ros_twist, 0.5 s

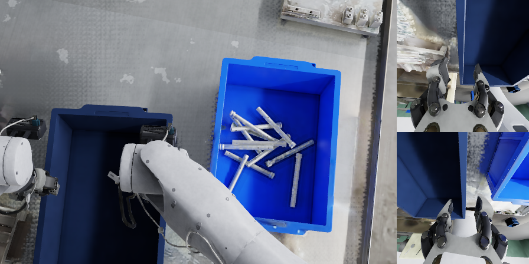R 394 74 173, -6 0 -100, 15 -99 -1, 53. L 360 324 175, -6 -1 -100, 15 -99 0, 54. Camera 304 -16 1200, 22 5 -97, 20 -98 0

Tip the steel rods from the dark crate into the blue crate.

right_twist: {linear: {x: 0.002, y: -0.001, z: 0.003}, angular: {x: 0.00, y: 0.00, z: -0.01}}
right_gripper: {position: 0.054}
left_twist: {linear: {x: 0.001, y: 0.000, z: 0.001}, angular: {x: 0.00, y: 0.00, z: 0.00}}
left_gripper: {position: 0.054}
